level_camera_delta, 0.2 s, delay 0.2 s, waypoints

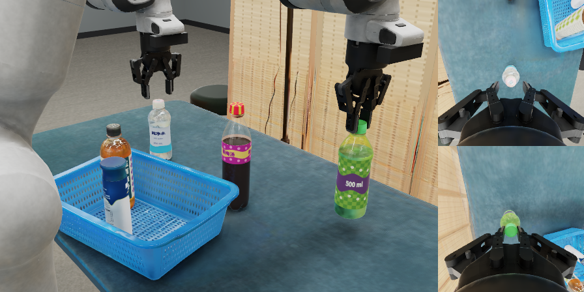R 265 328 873, -1 100 0, -80 -1 -59, 29. L -158 378 1222, 0 100 0, -79 0 -61, 58. Camera 569, 0 40 92, 100 0 0

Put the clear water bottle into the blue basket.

R480460500500500500472 L500524498499500501499
